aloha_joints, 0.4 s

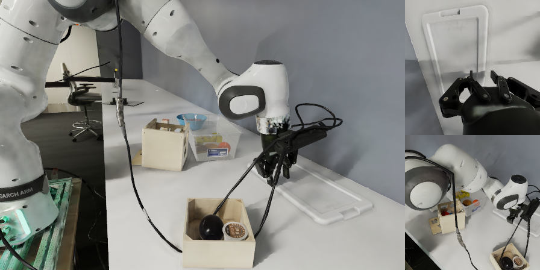R joints -19 30 -1 -103 9 148 -113, 681 -232 37, 25 -1 -97, -97 4 -25, 55. Camera 225 -662 366, 40 86 -32, 91 -41 3
[-0.328, 0.519, -0.012, -1.794, 0.152, 2.579, -1.973, 0.63]

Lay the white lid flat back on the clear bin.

[-0.333, 0.551, -0.004, -1.750, 0.155, 2.572, -1.976, 0.63]
